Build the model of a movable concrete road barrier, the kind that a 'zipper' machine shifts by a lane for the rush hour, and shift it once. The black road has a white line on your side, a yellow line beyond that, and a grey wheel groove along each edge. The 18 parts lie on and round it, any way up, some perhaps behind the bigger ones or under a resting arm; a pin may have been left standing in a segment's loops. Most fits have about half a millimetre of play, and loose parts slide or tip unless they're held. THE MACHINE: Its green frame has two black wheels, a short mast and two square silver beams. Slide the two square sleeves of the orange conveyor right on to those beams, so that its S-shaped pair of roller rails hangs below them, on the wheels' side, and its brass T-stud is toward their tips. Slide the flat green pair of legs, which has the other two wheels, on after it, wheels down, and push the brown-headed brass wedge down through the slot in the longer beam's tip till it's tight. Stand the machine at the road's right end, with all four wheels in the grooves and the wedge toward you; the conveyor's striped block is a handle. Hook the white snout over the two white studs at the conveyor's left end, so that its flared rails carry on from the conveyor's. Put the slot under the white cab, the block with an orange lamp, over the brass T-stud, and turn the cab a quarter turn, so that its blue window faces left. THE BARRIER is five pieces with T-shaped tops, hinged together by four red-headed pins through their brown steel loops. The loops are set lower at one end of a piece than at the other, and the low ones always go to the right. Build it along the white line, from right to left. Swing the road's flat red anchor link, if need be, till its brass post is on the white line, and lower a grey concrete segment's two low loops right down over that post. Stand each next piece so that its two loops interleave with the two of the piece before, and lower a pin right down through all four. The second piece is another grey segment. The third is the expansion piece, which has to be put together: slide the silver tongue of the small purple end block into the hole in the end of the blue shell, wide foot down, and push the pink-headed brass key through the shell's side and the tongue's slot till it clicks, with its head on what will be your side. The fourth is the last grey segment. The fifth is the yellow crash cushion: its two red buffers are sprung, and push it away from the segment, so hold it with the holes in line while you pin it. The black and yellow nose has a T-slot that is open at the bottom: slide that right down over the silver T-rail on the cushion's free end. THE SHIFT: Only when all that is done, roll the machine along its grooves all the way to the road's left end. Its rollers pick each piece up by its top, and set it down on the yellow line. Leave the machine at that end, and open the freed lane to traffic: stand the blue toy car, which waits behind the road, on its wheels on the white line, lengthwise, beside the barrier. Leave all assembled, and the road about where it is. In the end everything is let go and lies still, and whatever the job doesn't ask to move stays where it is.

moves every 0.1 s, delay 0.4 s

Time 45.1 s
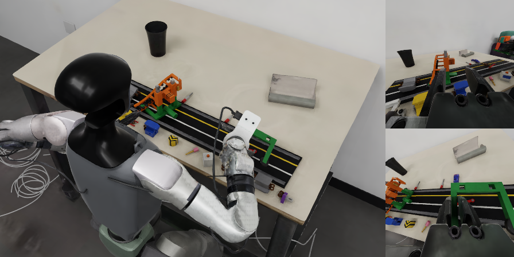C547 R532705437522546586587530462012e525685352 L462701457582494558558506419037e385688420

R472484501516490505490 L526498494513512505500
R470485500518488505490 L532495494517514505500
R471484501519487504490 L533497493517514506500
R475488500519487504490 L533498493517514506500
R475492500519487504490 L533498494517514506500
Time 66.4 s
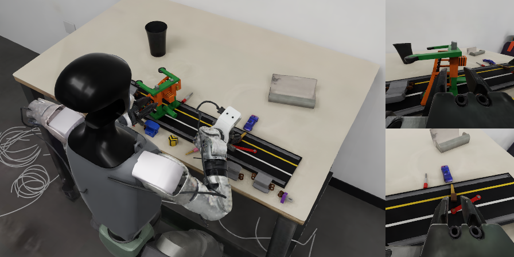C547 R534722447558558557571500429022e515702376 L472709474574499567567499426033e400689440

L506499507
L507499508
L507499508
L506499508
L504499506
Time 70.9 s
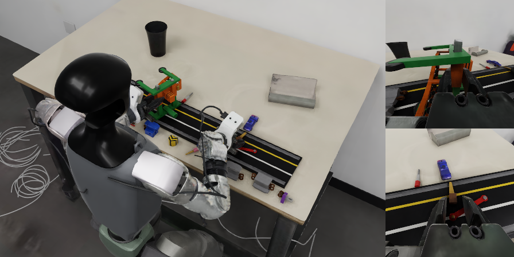C547 R537729448559559556570498428029e514702377 L476710479574501568568499426018e404691442

R500500501500500500488
R500499501500500500488
R500500500500500500488
hold
hold
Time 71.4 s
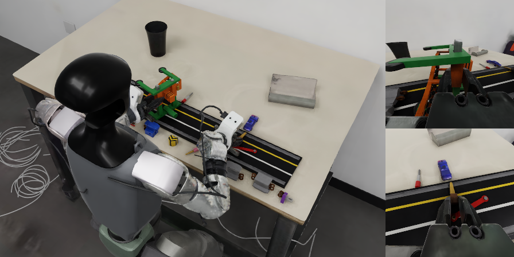C547 R537729449559558556570499428013e514702377 L476710479574501568568499426018e404691442

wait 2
R499486499501498498490
R498472498501495496490
R495469497503490492490
R492471498505486488490
R489477497507484485490
R488480497507483483490
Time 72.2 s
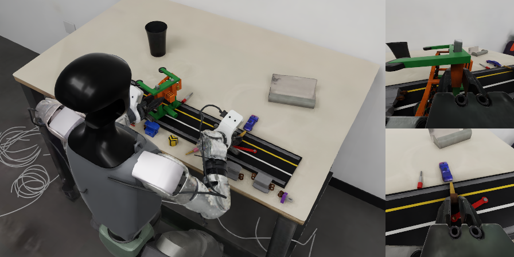C547 R536725449559556558572497430013e515701376 L476710479574501568568499426018e404691442

R488480498508484483490
R487480499509485483490
R486482499509486482490
R486483499509487481490
R486484499508487480490
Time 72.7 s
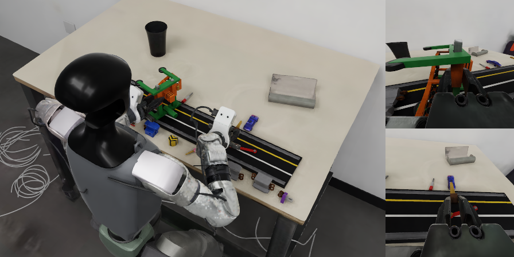C547 R532715447554539575584486447013e519699369 L476710479574501568568499426018e404691442

R485485500508487480490
R484487500508488479490
R484488501507489479490
R484491501506489479490
R485492502505490478490
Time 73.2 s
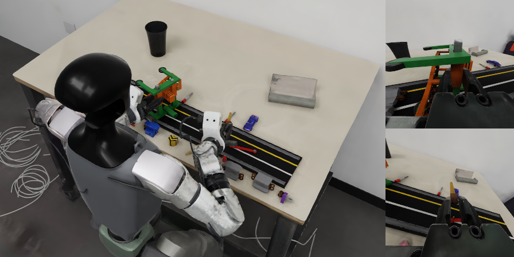C547 R526709447544516589587468463013e520696363 L476710479574501568568499426018e404691442

R484491503506490478490
R484492504505490477490
R484494505504490477490
R484495506503490477490
R483496506503491477490
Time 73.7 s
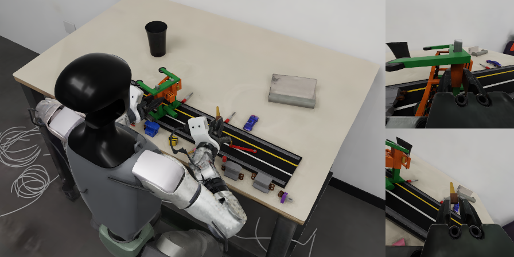C547 R519704448530496595579445473013e522695362 L476710479574501568568499426018e404691442

R483496507502491476490
R482497508501492476490
R481498509500492476490
R480499511500493477490
R478498513499492477490
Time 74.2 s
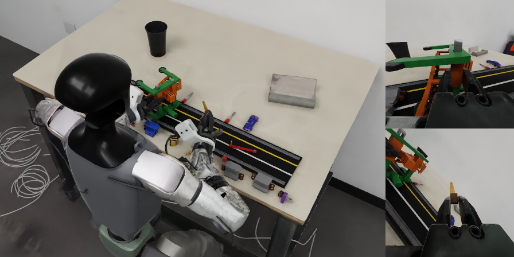C547 R511701451510483598561423481013e523693365 L476710479574501568568499426018e404691442

R476498515498493477490
R475499515497493476490e499500519
R472498516497494479490e496501521
R475497515497496482490
R479496513497497485490
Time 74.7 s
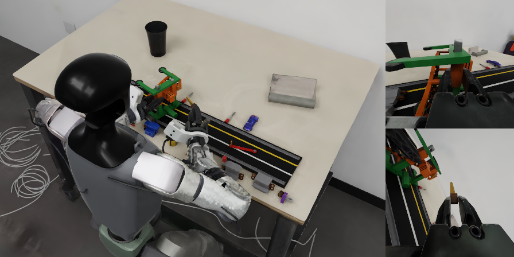C547 R500699457491484598533406488013e524692372 L476710479574501568568499426018e404691442

R488498509498499489490
R491499508499499493490
R492499508499500495490
R493499509499500496490
R496499508500501496490
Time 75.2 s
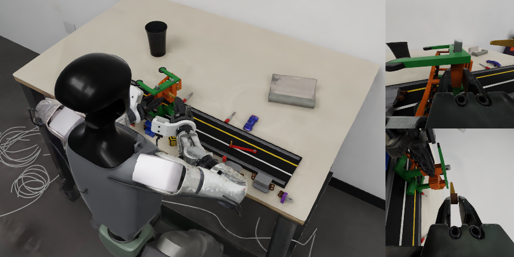C547 R489698462479493597510401495013e523691381 L476710479574501568568499426018e404691442

R497498507500501497490
R497498507500501497490
R497498507500501497490
R497498507501501497490
R500498505
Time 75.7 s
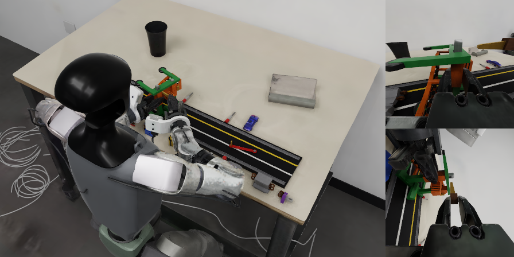C547 R484699465476496597505400497013e522691385 L476710479574501568568499426018e404691442

R502497504
R504497503
R503497503
R503496502
R503496502
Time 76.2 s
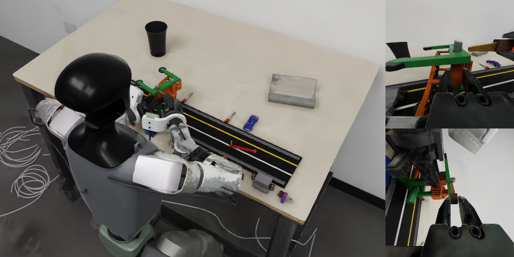C547 R482699466476498597503400498013e521691387 L476710479574501568568499426018e404691442

R503497502
R502497502
R502498501
R501498501
hold
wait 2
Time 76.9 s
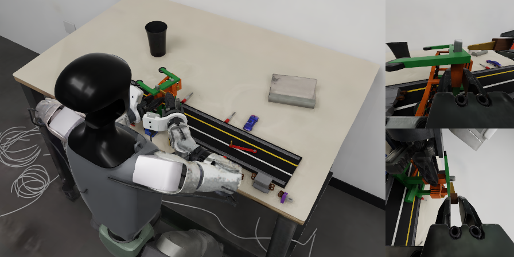C547 R483698467477497597502400497013e521691388 L476710479574501568568499426018e404691442

hold
R498501501499499500490
R496503502
R496503502
R498504501
R499503500
R499503500
R498502499
R499502499
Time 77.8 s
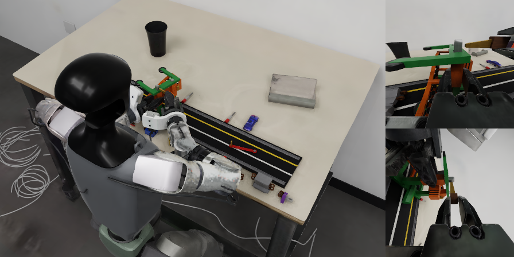C547 R483698468477496597502400497013e521691388 L476710479574501568568499426018e404691442

R498502499
R499502499
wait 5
R499500501499500500490
R498500501
R496501503
R495500504
R495501505
R496501506
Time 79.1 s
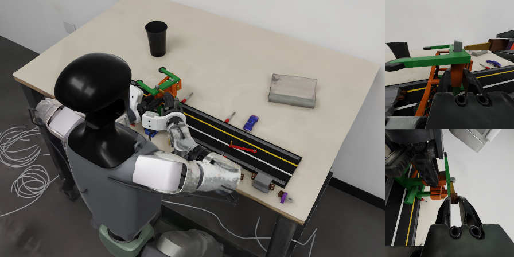C547 R482699468476498597502400498013e520691389 L476710479574501568568499426018e404691442

R497501504
R498501502 L502500498
R498500501 L503500497
R497500501
R497500501
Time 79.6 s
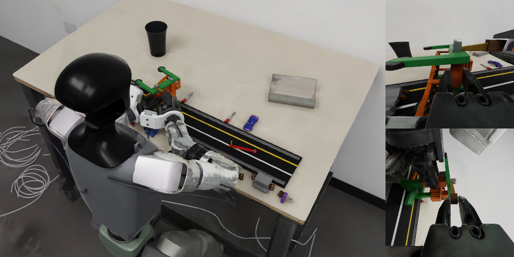C547 R481699470477498597502400498013e519691390 L476710480572501569569499428018e404691442

R498500500
hold
hold
hold
hold
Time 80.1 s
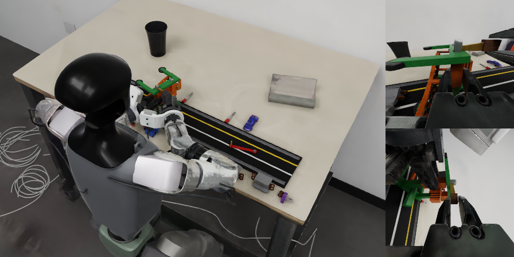C547 R481699470477498597501400498013e519691391 L476710479573501568568499427018e404691442

hold
R497500502
R495500504
R494501506
R494501506
R494501506
R495501506
R495500506
R495500506
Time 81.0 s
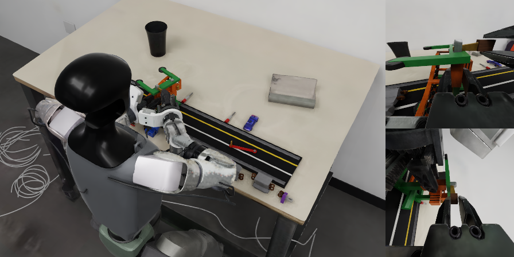C547 R479699472477498597501400499013e518691392 L476710479573501568568499427018e404691442

R496500504
R498500502
hold
hold
hold
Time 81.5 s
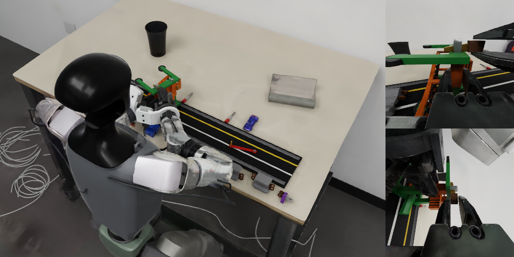C547 R477699474477498597501400498013e516692394 L476710480572501569569499428018e404691442

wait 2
R500500499
R501500498
R501500498500499500514
R501500499500499500512
R501500499500500500509
R504500500 L496500505501497500490
R505500500 L496500504
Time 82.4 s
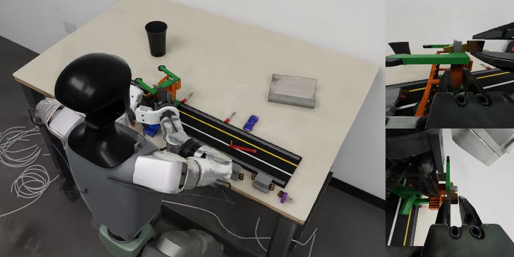C547 R477699474476498597501400499015e516692394 L476710479573501568568499427018e404691442

R504500500 L497500504
R509501486499501500500 L497500503
R513502472498501500500 L498501502
R523506471492501500519 L499500501500499500514
R527506478488501500519 L499501501500499500512
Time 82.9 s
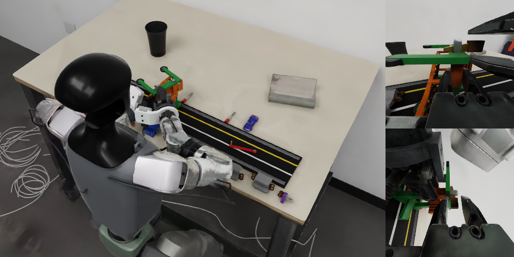C547 R477699473475498597502400499024e517691393 L477710479574501567567499426018e404691442

R528507487487501500512 L499501500500500500510
R529508487484502502500 L500503500
R532509486482503502500 L500504500
R526506489486503502500 L499504500
R525504488485503502500 L490503491
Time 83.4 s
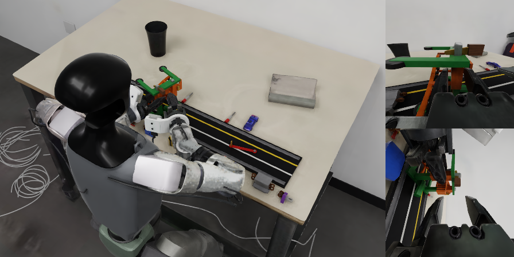C547 R488702464478511597500401511042e524688385 L477709479573499568568499426029e404691442

R528504485482504503500 L481502481
R526502488486504502500 L484498482
R522502487486504503500 L485496478499501499500
R526504483484505503500 L481496474499502500500
R535504478480508502500 L485484471496509502500
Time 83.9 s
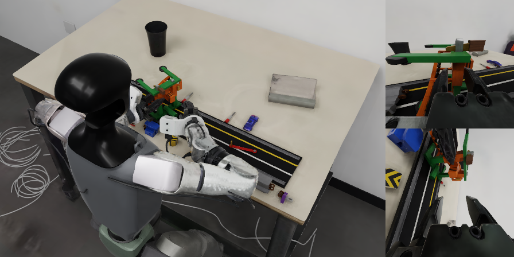C547 R501706457483535592503407536043e530681377 L473710478573501569569500427029e402690441

R532504477479508504500 L496471473495517502500
R521501485486506503500 L502476481494514502500
R522502484486507503500 L505480484492514503500
R527503480484508503500 L507479485491517504500
R534503474480510503500 L507476487490520507500
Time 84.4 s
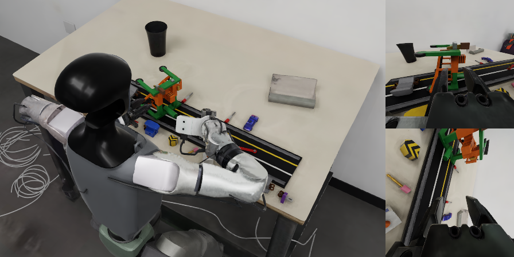C547 R512708449488558581510420559043e532672371 L466704468579503562562502421029e395681439

R533504473479510503500 L509477487489520507500
R532504472479511503500 L511478489489520507500
R533505470479511503500 L511480490489520507500
R533506469478512502500 L512482491489520508500
R533507468478512502500e499497496 L513483493489520508500
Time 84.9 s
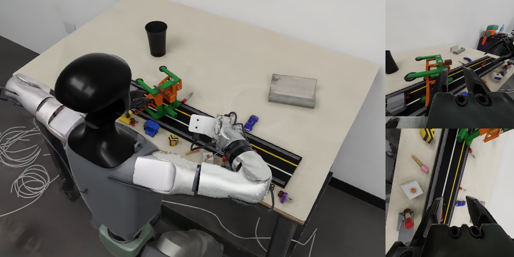C547 R522710439493577563520439576043e533666366 L470693463592514538538499408029e392665438

R532508466478512502500e500498497 L514485496489519508500
R534507465479513501500 L514487498489519507500
R525503477487509499500 L508492500492512505500
R524504476487509499500 L509494502494510504500
R524504475487509499500 L510493502494511504500
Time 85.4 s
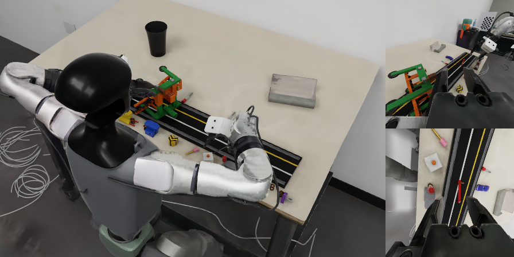C547 R533714425496593535534468589043e533662365 L476684457596527503506490401029e393658438

R526504475487509499500 L512492502495512503500
R522503478490508499500 L508496504496508503500
R519502481492507499500 L507497504497506502500
R517501483493506499500 L507496504498506501500
R515501486494506499500 L506496504499505501500
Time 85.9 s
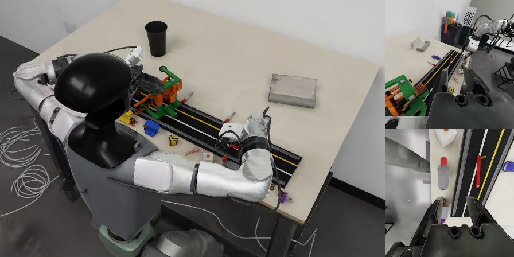C547 R541716415498599515544487589043e533662365 L482681455592532478484480403029e398663445

R514500488495505498500 L504498504499503501500
R512500489496505498500 L504498503499502501500
R511500490497504499500 L504498503499502500500
R512500490497504499500 L504497502499503500500e508506505
R512500490497504499500 L504497503499503500500
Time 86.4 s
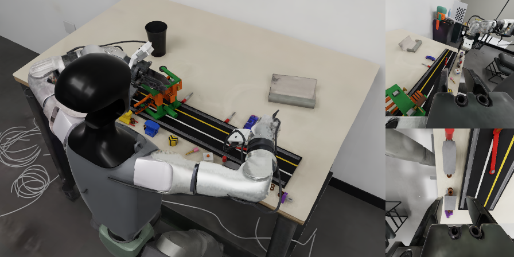C547 R546717409498600506549496587043e533662364 L485680455589533468475477406029e404666449

R510500491497504499500 L503494503
R508499494498503499500 L501494504
R506499495499503499500 L501494503
R506499497 L501494502
R505499497 L501494502
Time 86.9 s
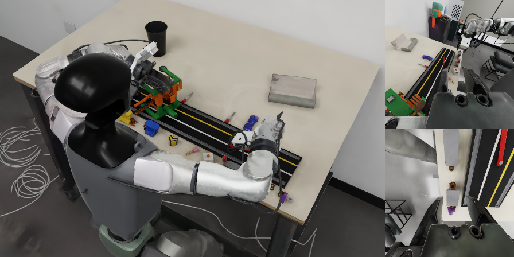C547 R548718407498600502551500586043e533662364 L487681455586535463471475408029e407667451

R505499497 L501496501
R504499498 L500497501
R504499498
R502499499
hold
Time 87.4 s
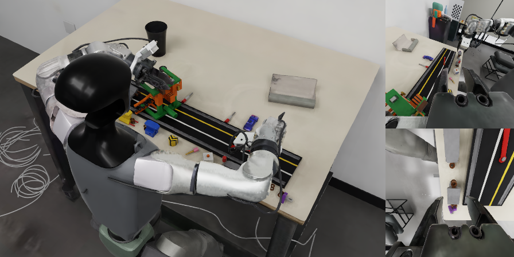C547 R549717406498600501552500585043e533662364 L487680456587534464471476407029e407667451

hold
hold
R500505500
R500510499500501499500
R500512499
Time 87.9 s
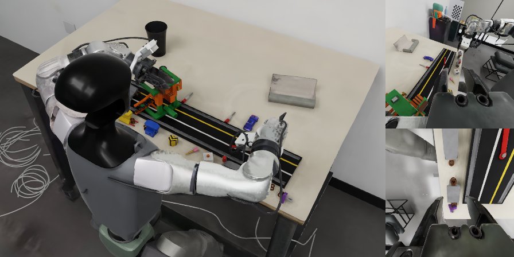C547 R550717406499600501554500584043e533662364 L487680456587534464471476407029e407667451

R499512500
R498511501
R498511500
R499511499
R499510500
R499507500
R498504500
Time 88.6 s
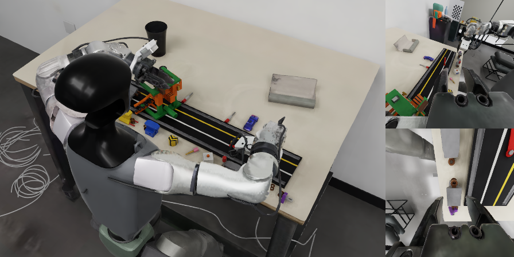C547 R550721405500600501554500584043e533663364 L487680456587534464471476407029e407667451

R498503500
R498502500
R498503500500500501460
R498503500500500501460
R499502500500500501471
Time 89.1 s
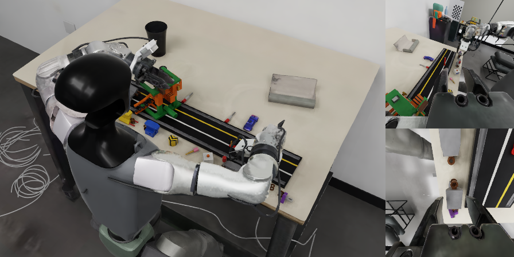C547 R550723405500600501555499584043e533664365 L487679456587534464471476407029e407667451

R498502500500500501473
R498502500500500501473
R499501500500500501473
hold
hold
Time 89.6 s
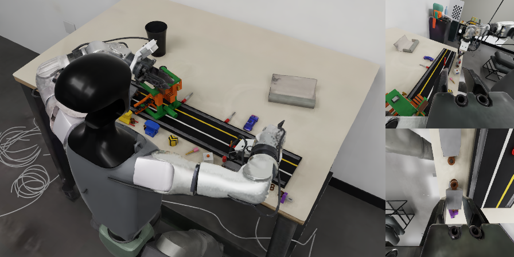C547 R550723405500600501555500584028e533664365 L487679456587534464471476407029e407667451

hold
hold
hold
hold
hold
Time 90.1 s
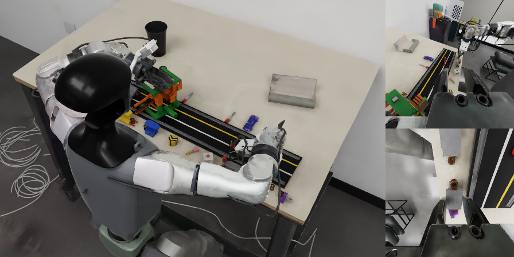C547 R550723405499600501554500584028e533664365 L487679456587534464471476407029e407667451

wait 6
R497487504501502499490
R496472507502504499490
R496474507502503499490
R495473516506506499490
R490474524509509500490
R487469530512511500490
R483470531514510505490
R481470531515510509490
R485475525512507508490
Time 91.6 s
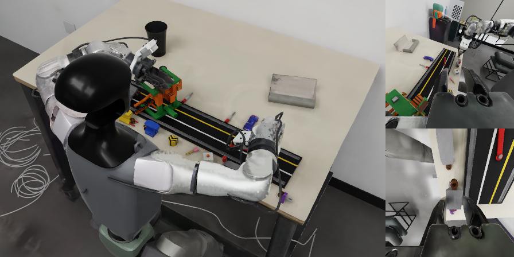C547 R548715410501600505560495580028e533662365 L487679456587534464471476407029e407667451

R484475524512507510490
R482474525514507513490
R478473527515508517490
R478472526515508518490
R479475523514507519490
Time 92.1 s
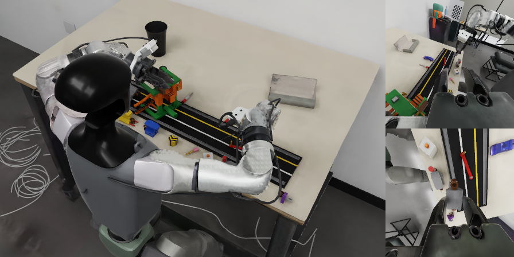C547 R540707420492598521571491570028e533661368 L487679456587534464471476407029e407667451

R479476520514507520490
R479477519514507520490
R479476518514507520490
R480477517513506521490e500503498
R480477515513505521490e500505497
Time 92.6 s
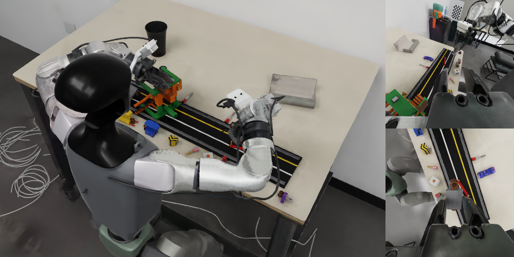C547 R531699430471587540580499560028e533662370 L487679456587534464471476407029e407667451

R481478514513505521490
R481478513513505521490
R482477513514505521490
R482477512514505521490
R483477511515504520490
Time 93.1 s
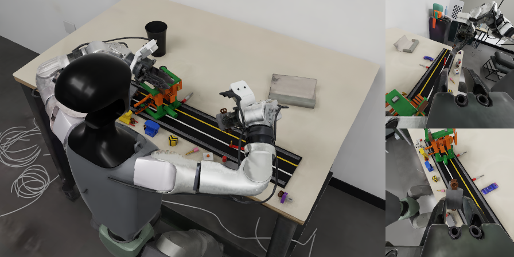C547 R523694436453567557584516551028e533666369 L487679456587534464471476407029e407667451

R483476510515504520490
R484477508515504520490
R485477507515504520490
R486477506516503520490
R488478506517503519490
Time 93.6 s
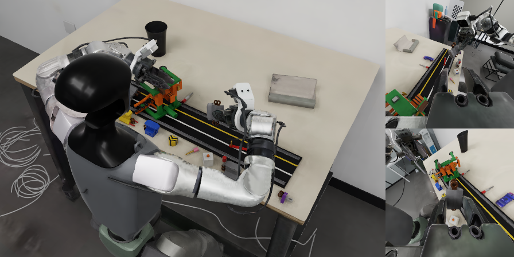C547 R516690440442541570581535546028e532674366 L487679456587534464471476407029e407667451

R490479504517504519490
R491480503517504519490
R492481501517504519490 L508500497493502497509
R493482500517504518490 L515500493487505495509
R495484497517504518490 L521501492482506493505
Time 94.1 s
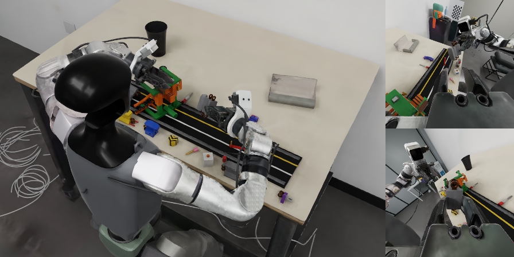C547 R511687442440510580572551547028e528684363 L487679456587534464471476407029e408668452

R496486496517504518490 L520503492482506494500
R499489491518504518490 L520504492481506494500
R501492487518504517490 L519503492482506494500
R502493489513503510490 L512503495487504496500
R500492494508501503490 L511503495489503497500
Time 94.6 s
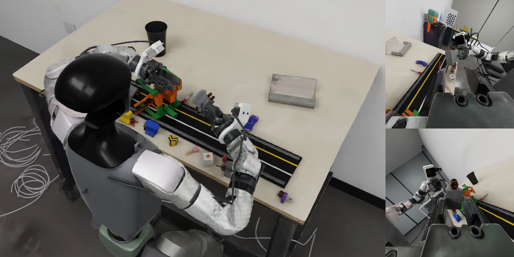C547 R508685443449478583559561553028e521695361 L493679453586520453463463415037e413671453

R498492497505499499490 L511503494489503497500
R497493498504499499490 L512503492488504496500
R497493498503499499490 L507502495492503498500
R497493498503498499490 L506501495494503498500
R497494499502498499490 L506502495494503498500
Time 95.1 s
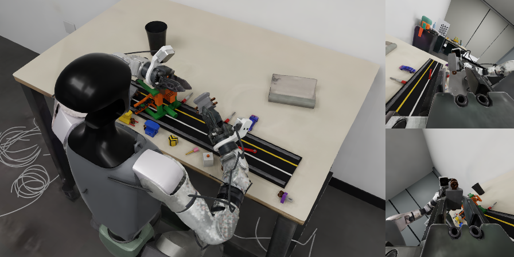C547 R509685440459459581553562558028e515701359 L500679450584504446455450426037e420677455

R498497499 L508501493492503497500
R499498500 L508501494492503498500e511513497
R499498500 L508501493492503498500
L505500496496502499500
L502501498
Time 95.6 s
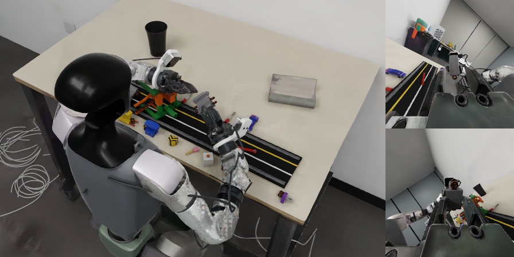C547 R509684440458458580552560560028e515701359 L503680449582494443450445433037e424680455

L500502497
L500502497
L500502497
L501502496
L501501497
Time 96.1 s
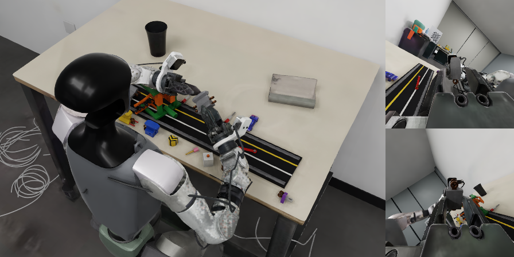C547 R508683439457457580552560560028e515701360 L505679448581488443448441439037e427683454

L500501498
hold
hold
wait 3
L504499496
L507499493499501501500
